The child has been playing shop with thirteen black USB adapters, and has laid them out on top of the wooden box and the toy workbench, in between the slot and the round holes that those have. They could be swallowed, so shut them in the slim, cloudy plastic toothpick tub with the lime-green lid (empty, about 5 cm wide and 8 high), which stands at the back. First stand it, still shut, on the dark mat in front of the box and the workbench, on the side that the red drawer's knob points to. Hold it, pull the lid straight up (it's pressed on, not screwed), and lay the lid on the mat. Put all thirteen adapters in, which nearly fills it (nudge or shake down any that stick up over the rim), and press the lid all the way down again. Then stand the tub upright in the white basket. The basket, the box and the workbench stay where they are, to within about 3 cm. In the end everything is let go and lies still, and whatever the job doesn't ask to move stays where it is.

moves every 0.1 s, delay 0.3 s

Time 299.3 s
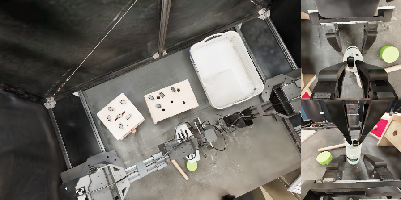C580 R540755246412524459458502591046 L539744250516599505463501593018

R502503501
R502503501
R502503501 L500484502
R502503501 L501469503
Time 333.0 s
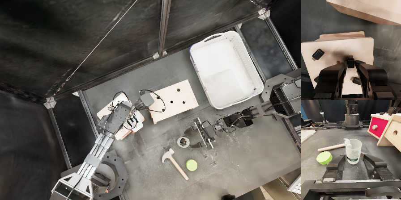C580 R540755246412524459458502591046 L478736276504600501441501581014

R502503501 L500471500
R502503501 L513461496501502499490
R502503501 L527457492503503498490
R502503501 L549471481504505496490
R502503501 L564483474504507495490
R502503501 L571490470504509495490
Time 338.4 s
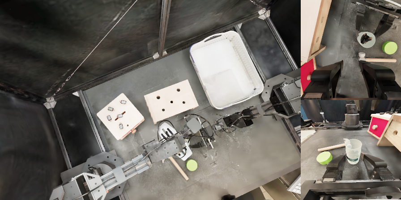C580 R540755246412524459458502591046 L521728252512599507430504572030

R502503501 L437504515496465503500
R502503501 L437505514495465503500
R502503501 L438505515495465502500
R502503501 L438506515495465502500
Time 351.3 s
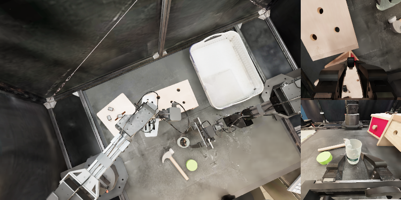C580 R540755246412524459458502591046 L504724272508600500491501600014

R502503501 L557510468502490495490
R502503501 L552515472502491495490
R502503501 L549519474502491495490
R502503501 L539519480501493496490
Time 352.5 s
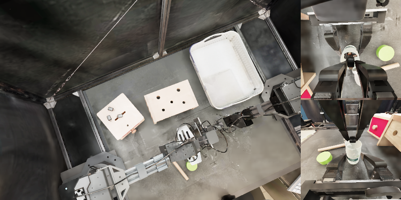C580 R540755246412524459458502591046 L540742248516599505463501593014

R502503501 L502499499
R502503501 L502499499
R502503501 L502499499
R502503501 L502499498
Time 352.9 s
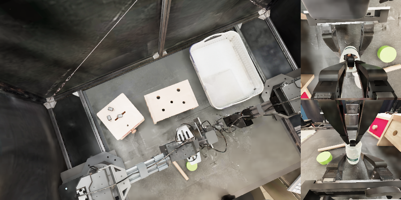C580 R540755246412524459458502591046 L540744248516599505463501593014

R502503501 L501499498
R502503501
R502503501
R502503501
R502503501 L500499500500500499514
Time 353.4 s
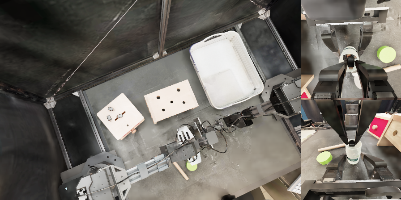C580 R540755246412524459458502591046 L541744248516599505463501593014

R502503501
R502503501
R502503501 L500499500499500500493
R502503501 L500499499499500500491
R502503501 L500499500500500500494
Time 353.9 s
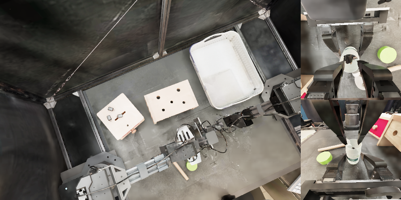C580 R540755246412524459458502591046 L541744248516599506463500593025

R502503501
R502503501
R502503501
R502503501
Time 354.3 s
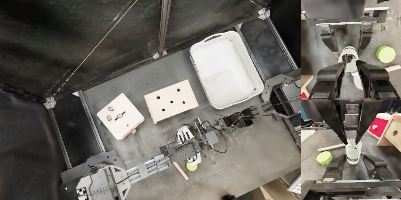C580 R540755246412524459458502591046 L541744248516599505463501593017

R502503501 L499483501
R502503501 L499466502
R502503501 L481454510500500500500
R502503501 L464452518500501501500
R502503501 L446458526499500502514
R502503501 L436465529499499503514
R502503501 L429480529498499504508
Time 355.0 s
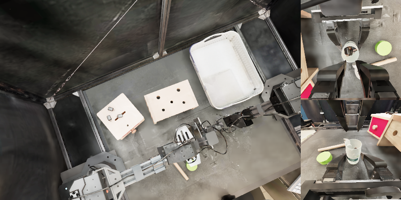C580 R540755246412524459458502591046 L536735248514599504465501594017

R502503501 L426490528498499504500
R502503501 L425499528498499505500
R502503501 L426502528498499504500
R502503501 L426504528497500504500
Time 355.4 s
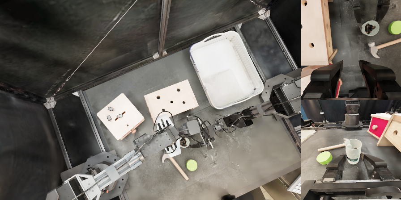C580 R540755246412524459458502591046 L511723260511599503467500594030

R502503501 L426504528497500504500
R502503501 L432507525497499504500
R502503501 L437509522497498504500
R502503501 L459520514498499503500
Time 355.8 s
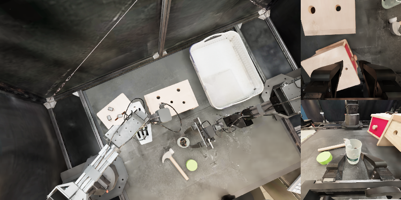C580 R540755246412524459458502591046 L486722270506600502470501595030

R502503501 L476530508
R502503501 L492534503
R502503501 L497533501
R502503501 L499525500
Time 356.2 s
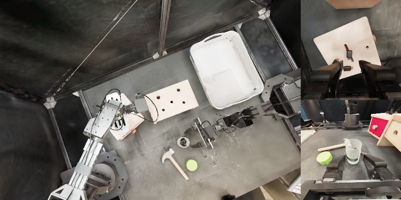C580 R540755246412524459458502591046 L470727276503600501469500595030

R502503501 L500520501
R502503501 L500513500
R502503501 L499509499
R502503501 L499507499
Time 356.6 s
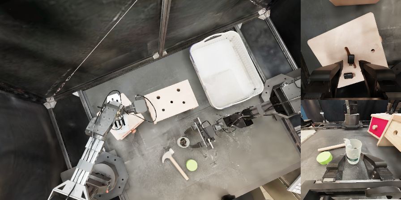C580 R540755246412524459458502591046 L469734277503600502469499595030

R502503501 L499507499
R502503501 L499507499
R502503501 L499507499
R502503501 L499505499
R502503501 L499503499
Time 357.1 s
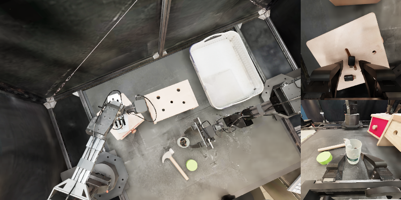C580 R540755246412524459458502591046 L469735277503600501469500595030

R502503501
R502503501
R502503501
R502503501
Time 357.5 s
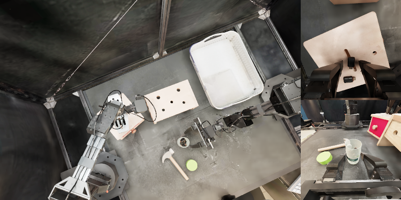C580 R540755246412524459458502591046 L469736277503600500469501595030

R502503501 L500500500500500500470
R502503501 L500500500500500500470
R502503501 L500500500500500500483
R502503501 L500500500500500500487
R502503501 L500500500500500500487
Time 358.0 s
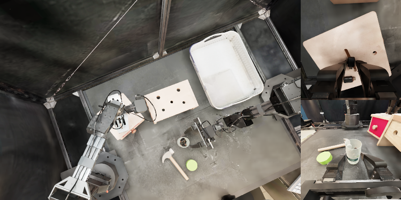C580 R540755246412524459458502591046 L469736277503600499469501595016

R502503501 L500500500500500500487
R502503501 L500485500
R502503501 L500471500
R502503501 L511461497502500499490
R502503501 L523458495503500498490
R502503501 L546470486504501497490
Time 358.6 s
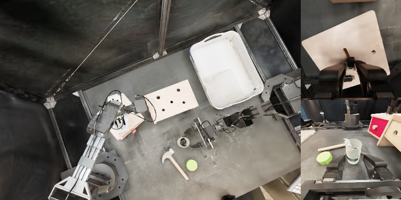C580 R540755246412524459458502591046 L469735276502600498469503595014

R502503501 L562484479503501496490
R502503501 L571491475503501495490
R502503501 L572493475504501494490
R502503501 L572496475503501494490
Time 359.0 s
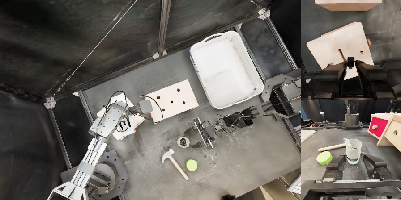C580 R540755246412524459458502591046 L480725271504600498466503594014

R502503501 L572496475503501495490
R502503501 L572499475503501495490
R502503501 L571501475503501495490
R502503501 L565506477503500495490
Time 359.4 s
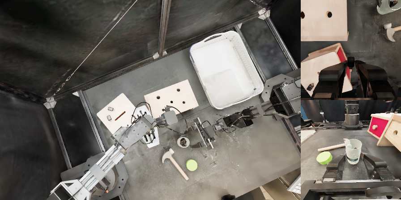C580 R540755246412524459458502591046 L501725263508600501465502594014

R502503501 L560509480503500495490
R502503501 L555514482503501495490
R502503501 L552517482502501495490
R502503501 L541517487502501495490
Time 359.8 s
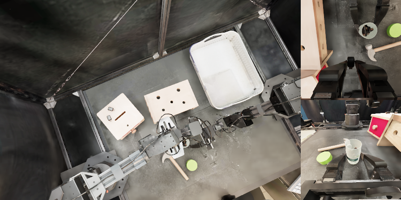C580 R540755246412524459458502591046 L523728254511599502463502593014

R502503501 L530516491502501496490
R502503501 L519515495502501496490
R502503501 L512515498502501497490
R501503502 L506514498
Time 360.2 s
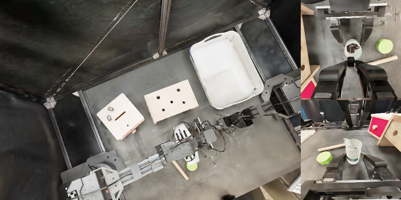C580 R540755246412524459458502591046 L537737248514599503463502593014

R502503501 L504513498
R502503501 L503507497
R502503501 L502502497
R502503501 L502498497
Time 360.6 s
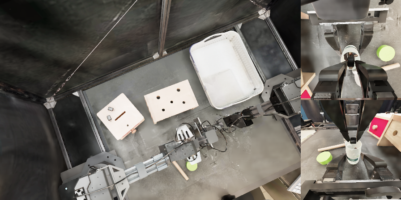C580 R540755246412524459458502591046 L540743248516599504462502593014

R502503501 L503497497
R502503501 L503497497
R501503502 L502497497
R502503501 L502497499
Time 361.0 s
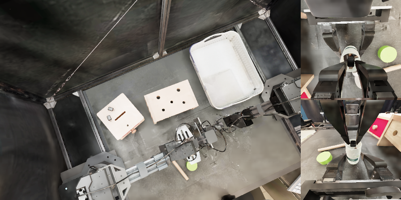C580 R540755246412524459458502591046 L540744248516599505463502593014

R502503501 L501498500
R502503501 L500498501
R502503501 L500498500
R502503501 L500498500
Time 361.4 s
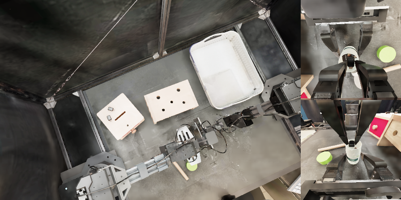C580 R540755246412524459458502591046 L540744248516599505463501593014

R502503501
R502503501
R502503501 L500499500500500500514
R502503501 L500499500500500500505
R502503501
R502503501
R502503501
R501503502
R502503501
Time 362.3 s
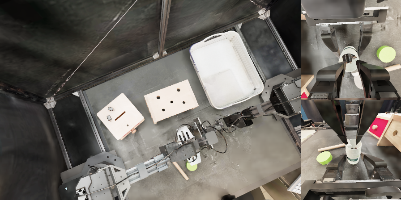C580 R540755246412524459458502591046 L541744248516599505463501593018

R502503501 L500484501
R502503501 L499468502
R502503501 L482461509499488499500
R502503501 L464464514498477499500
R502503501 L447471521498468500513
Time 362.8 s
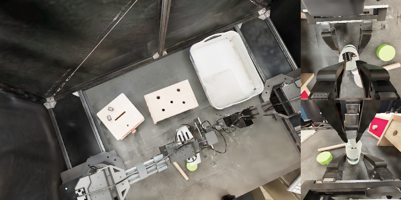C580 R540755246412524459458502591046 L540742247515599505463501593018

R502503501 L438480524497465502513
R502503501 L436489523497465502508
R502503501 L435495522497466502500
R502503501 L435500522496465502500
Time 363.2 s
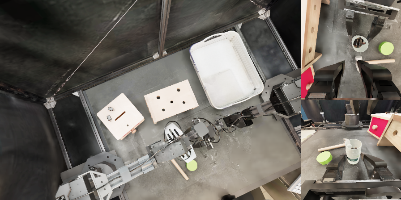C580 R540755246412524459458502591046 L527729251514599507439503579026

R502503501 L434503522496465502500
R502503501 L433505522495465503500
R502503501 L433505521495465502500
R502503501 L434506520495464502500
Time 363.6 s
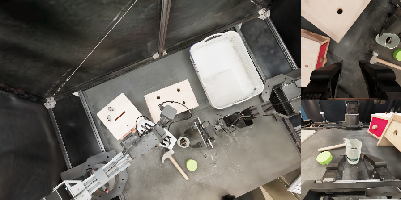C580 R540755246412524459458502591046 L504726259510599509411505546031

R502503501 L434505520495464502500
R501503501 L434504521495464502500
R502503501 L434503522496464502500
R501503502 L446511517496471501500
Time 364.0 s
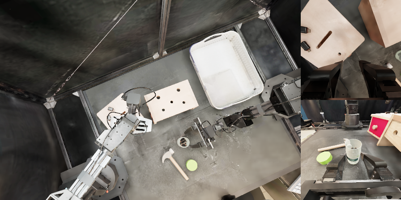C580 R540755246412524459458502591046 L480726266505600508400504504031

R501503502 L458517513496477501500
R502503501 L477524508496487501500
R502503500 L490528503496495500500
R502503501 L497524502497499500500
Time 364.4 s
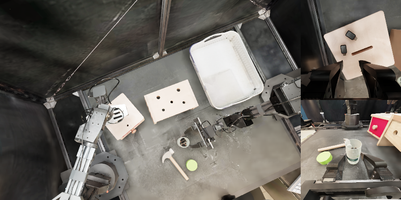C580 R540755246412524459458502591046 L458728272501600506407503463031

R502503501 L499519502
R501503502 L499513501
R502503501 L498510500
R502503501 L498508500
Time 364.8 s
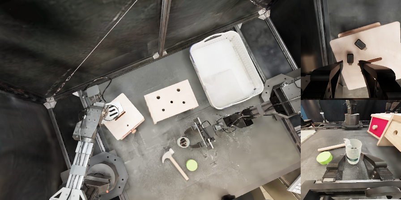C580 R540755246412524459458502591046 L456733273500600506409503459031

R502503501 L498507499
R502503501 L498507500
R502503501 L498507500
R502503501 L498505500
R502503501 L499503500
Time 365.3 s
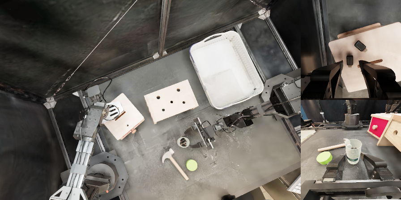C580 R540755246412524459458502591046 L456735273500600505409503459031

R502503501
R502503501
R502503501
R502503501
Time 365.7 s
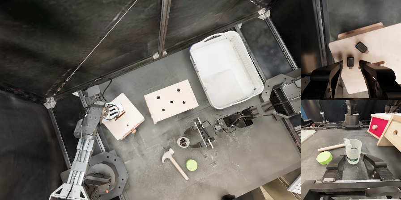C580 R540755246412524459458502591046 L455736273500600503409502458031

R502503501
R502503501
R502503501 L500500500501500500469
R501503501 L500500500501500500469
R502503501 L500500500500500500483
R502503501 L499499500500500500488
R501503502 L500499500500500500488
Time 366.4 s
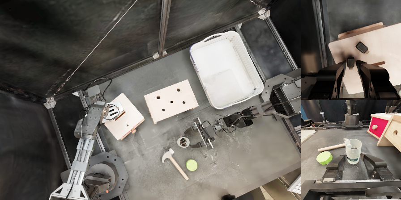C580 R540755246412524459458502591046 L455737273500600503409502458014

R502503501 L500499500500500500488
R502503501 L502485499
R502503501 L505470498
R502503501 L525469494503513500490
R502503501 L546477490505526499490
R502503501 L562487486505534498490
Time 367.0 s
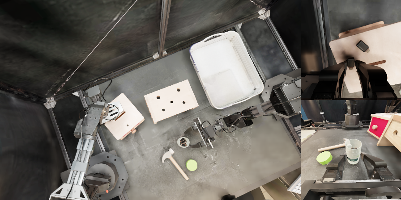C580 R540755246412524459458502591046 L455735272500600502409501458014

R502503501 L567492483505536498490
R502503501 L568495482505536498490
R502503501 L569496481505537498490
R502503501 L569497482505537498490
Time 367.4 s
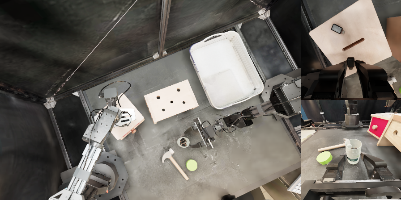C580 R540755246412524459458502591046 L470729268502600504401502486014

R502503501 L570497482505537498490
R502503501 L570497482505536498490
R501503502 L570498481505536497490
R502503501 L568500481504535497490
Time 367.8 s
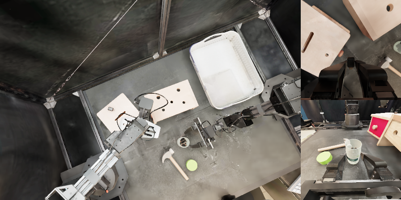C580 R540755246412524459458502591046 L496729260506600507407504536014

R502503501 L567502481504534497490
R502503501 L565506482504533497490
R502503501 L564509482504532497490
R502503501 L553512484503526497490
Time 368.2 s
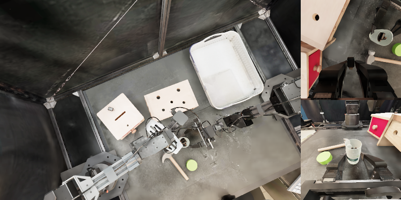C580 R540755246412524459458502591046 L516730255511599507427503569014

R502503501 L543513487502520497490
R502503501 L527515493501511497490
R501503502 L516517496501505498490
R502503501 L510515498501502498490
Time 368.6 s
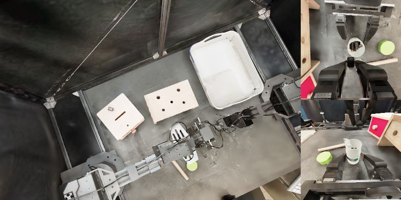C580 R540755246412524459458502591046 L535736249514599505457501590014

R502503501 L505515497
R502503501 L503509496
R502503501 L502503496
R502503501 L503499497
